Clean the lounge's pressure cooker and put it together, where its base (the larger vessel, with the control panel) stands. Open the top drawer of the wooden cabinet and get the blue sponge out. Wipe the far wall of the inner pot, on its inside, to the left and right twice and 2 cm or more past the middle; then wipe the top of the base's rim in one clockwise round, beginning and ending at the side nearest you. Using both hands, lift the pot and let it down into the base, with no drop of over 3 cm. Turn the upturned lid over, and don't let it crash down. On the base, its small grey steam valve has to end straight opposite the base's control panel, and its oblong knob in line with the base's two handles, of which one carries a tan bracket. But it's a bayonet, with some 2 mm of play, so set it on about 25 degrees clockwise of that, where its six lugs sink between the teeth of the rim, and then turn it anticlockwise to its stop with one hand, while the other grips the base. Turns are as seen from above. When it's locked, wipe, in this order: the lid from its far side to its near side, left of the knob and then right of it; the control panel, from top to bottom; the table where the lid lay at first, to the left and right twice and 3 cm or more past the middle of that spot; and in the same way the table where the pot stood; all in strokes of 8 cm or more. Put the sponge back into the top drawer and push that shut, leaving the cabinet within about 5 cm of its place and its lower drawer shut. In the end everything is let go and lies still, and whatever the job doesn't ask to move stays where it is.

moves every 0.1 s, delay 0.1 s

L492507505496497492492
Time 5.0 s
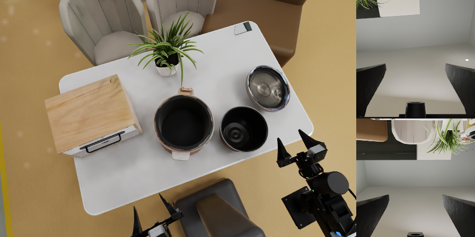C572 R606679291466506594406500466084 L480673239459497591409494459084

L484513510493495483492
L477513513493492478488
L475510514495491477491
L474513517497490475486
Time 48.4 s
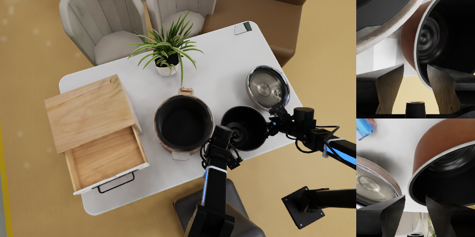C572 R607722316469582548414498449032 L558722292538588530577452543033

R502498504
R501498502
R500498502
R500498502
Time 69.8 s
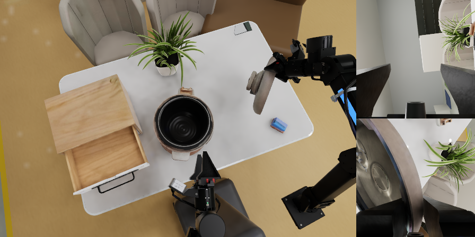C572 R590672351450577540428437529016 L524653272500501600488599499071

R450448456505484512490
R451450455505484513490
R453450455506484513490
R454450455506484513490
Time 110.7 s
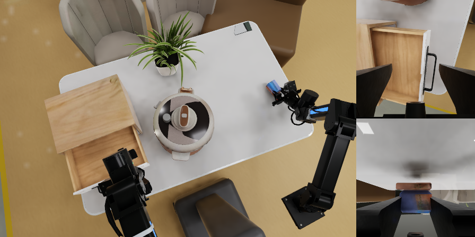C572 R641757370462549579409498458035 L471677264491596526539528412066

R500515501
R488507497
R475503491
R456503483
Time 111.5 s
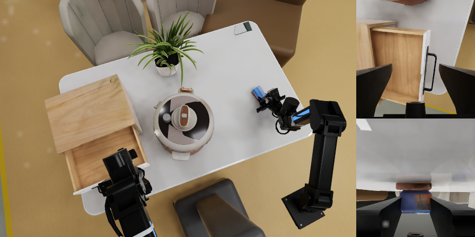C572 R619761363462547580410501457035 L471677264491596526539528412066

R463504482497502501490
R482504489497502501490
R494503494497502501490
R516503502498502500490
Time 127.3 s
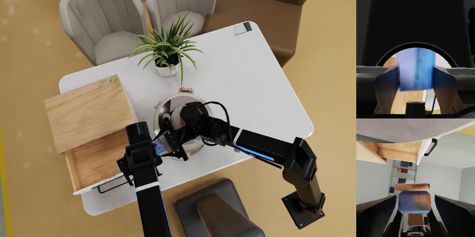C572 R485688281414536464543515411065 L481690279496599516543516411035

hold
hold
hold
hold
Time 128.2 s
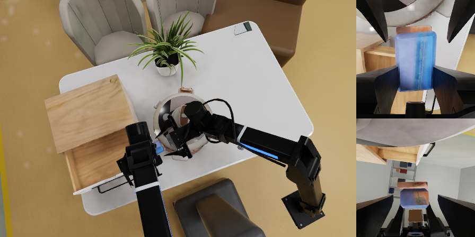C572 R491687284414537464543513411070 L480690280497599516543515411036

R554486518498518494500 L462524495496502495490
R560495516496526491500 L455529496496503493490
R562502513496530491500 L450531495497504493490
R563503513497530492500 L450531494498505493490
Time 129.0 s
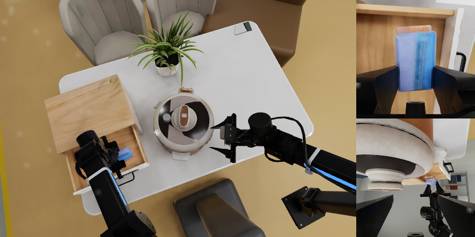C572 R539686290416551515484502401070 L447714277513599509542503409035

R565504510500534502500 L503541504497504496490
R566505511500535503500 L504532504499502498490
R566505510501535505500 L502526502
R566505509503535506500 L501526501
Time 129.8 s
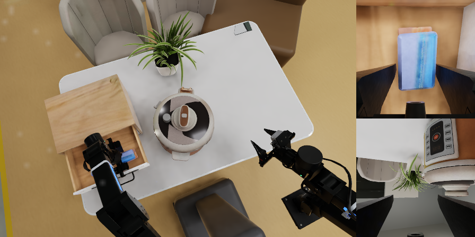C572 R584691293446546571421500439070 L447733279517598506538499407056

R503497502501503501500 L502503499
R502497502 L501502500
R502497501
R502497501
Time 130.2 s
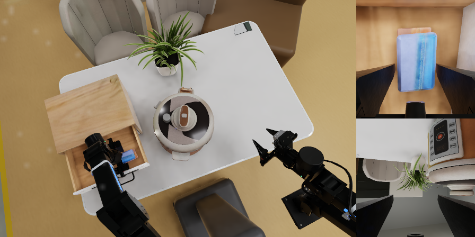C572 R585691294448545572419500442070 L447733279517598506538499407058

R502498501
hold
hold
hold
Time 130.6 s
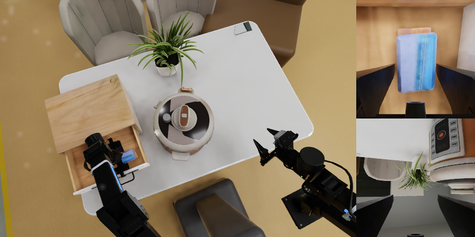C572 R585691294448545573418500443070 L447733279517598506537499407058

L500485499
L500469499
L500454499501503503500
L500446499502507506500
L505455493504519514500
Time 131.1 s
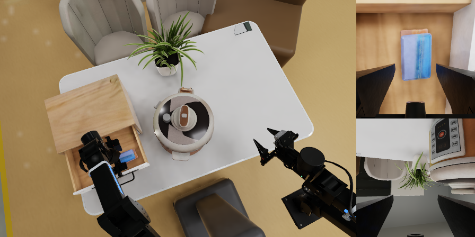C572 R585691294449544573418500443070 L447722279516599506535500406058

L511467488506529519500
L515479484508532520500
L517486483510531518500
L518492479511529517500
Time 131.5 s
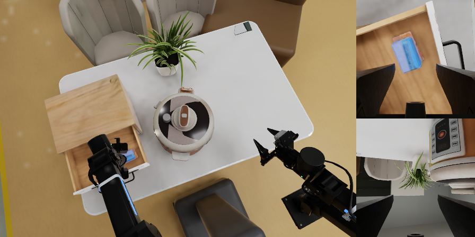C572 R585691294449544573418500443070 L453711272500599511501511401058

L520495478511528517500
L521500479512529517493
L521504480512529518493
L518513485513530521478
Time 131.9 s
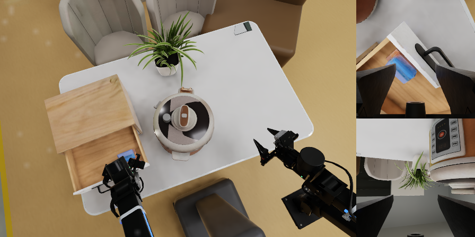C572 R585691294449544573418500443070 L463712260489596525463519409054

L516519490513530523481
L507522501513527525474
L499522511513524526483
L492516519513521526481
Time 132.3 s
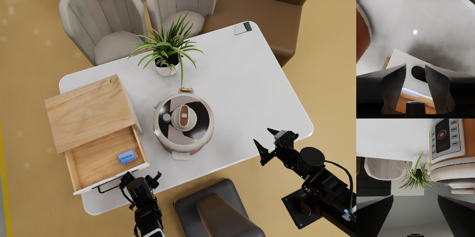C572 R585691294449544573418500443070 L470724253478588542429515431023

L489511523513519525488
L485500532512513520488
L483492537510508514495
L482489540508504508500
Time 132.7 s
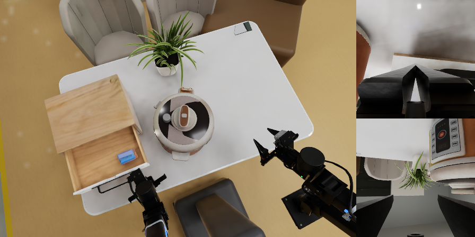C572 R585691294449544573418500443070 L467731260468576556414502449000

L484491537505502504500
L482492544503501502500
L478489555504501501500
L477489559504500501500
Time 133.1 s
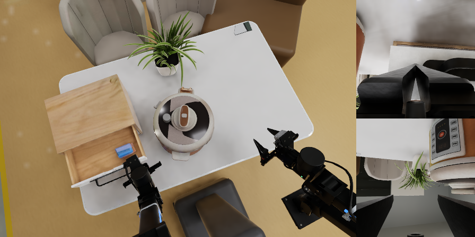C572 R585691294449544573418500443070 L461730275467574558413499451000

L477489558504500501500
L478489555504500501500
L479490553504500501500
L484491543504500501500
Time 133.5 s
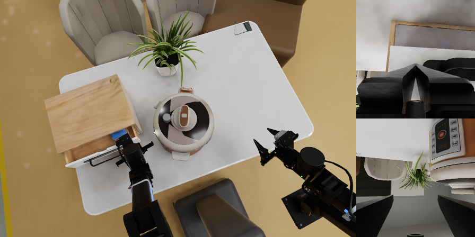C572 R585691294449544573418500443070 L453729295467574558413499451000

L488491533504500501500
L490492527503500500500
L490492526504500500500
L494493518504500500500
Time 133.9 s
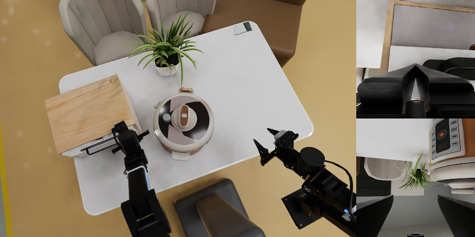C572 R585691294449544573418500443070 L449729307466574558413498451000

L497493510504500501500
L502489498505501501500
L507486488505500501500
L512482476504500501514
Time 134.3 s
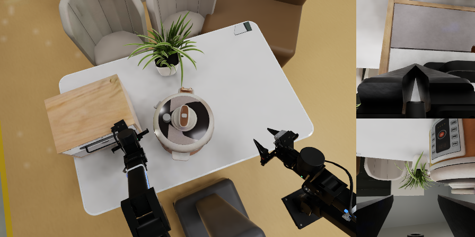C572 R585691294449544573418500443070 L449729306467574558413498452000

L513478470505500501506
L514470467505500501516
L514462467504500501512
L513456468504500501529
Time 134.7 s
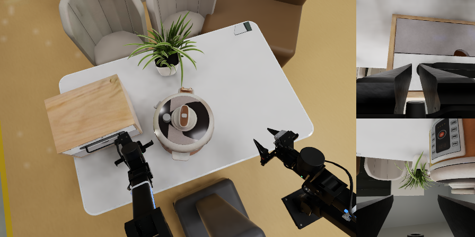C572 R585691294449544573418500443070 L455722292466574559413499451014

L514458467503500500521
L512467472502500500522
L509474478502501500512
L505485489502501500506
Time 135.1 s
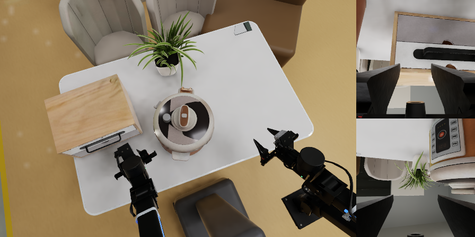C572 R585691294449544573418500443070 L460708279466572560413499451046

L501492498
L501495502
L500495502
L500495502
L500494503
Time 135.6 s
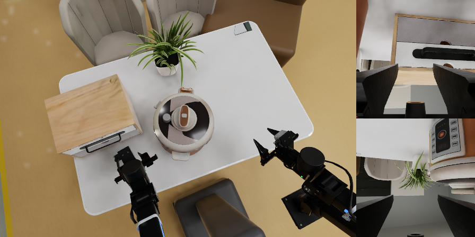C572 R585691294449544573418500443070 L461707277466573560413499451049

L499494503
L499496502
L499498501
hold
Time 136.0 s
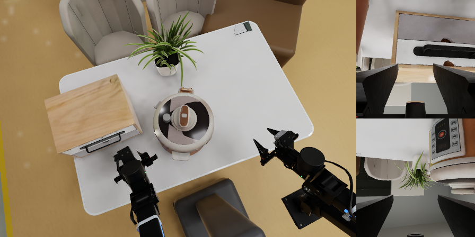C572 R585691294449544573418500443070 L460706278466571561412500452049

hold
hold
hold
hold
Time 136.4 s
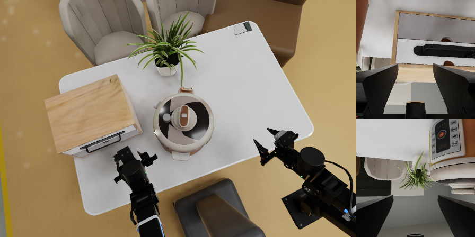C572 R585691294449544573418500443070 L460706278466571561412500452049

hold
hold
hold
hold
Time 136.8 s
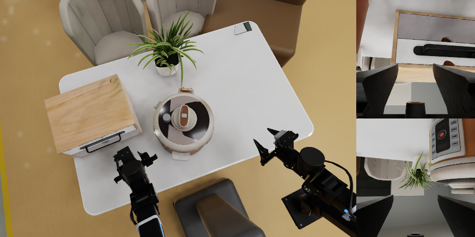C572 R585691294449544573418500443070 L460706278466571561412500452049

hold
hold
hold
hold
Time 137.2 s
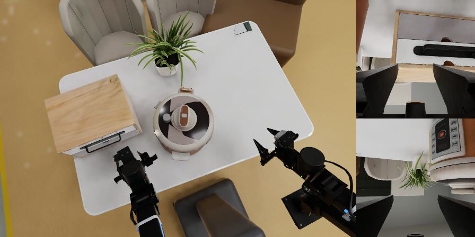C572 R585691294449544573418500443070 L460706278466571561412500452049

done
